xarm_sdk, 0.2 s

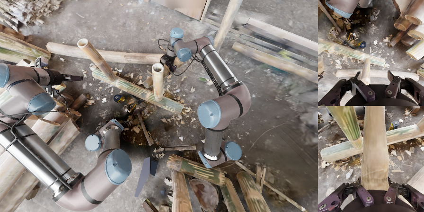R 595 -13 173, -20 16 -97, 65 76 -1, 79. L 377 530 406, 47 -3 -88, 1 100 -2, 88. Camera 82 7 969, 25 3 -97, 5 -100 -2
right.set_servo_cartesian([594.5, -13.1, 173.1, -179.7, -14.6, 139.6])
right.set_gripper_position(770)
left.set_servo_cartesian([377.0, 529.9, 406.3, -178.6, 28.0, 179.8])
left.set_gripper_position(850)

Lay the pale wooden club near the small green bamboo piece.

right.set_servo_cartesian([615.4, -32.9, 203.0, -179.5, -14.6, 139.5])
right.set_gripper_position(372)
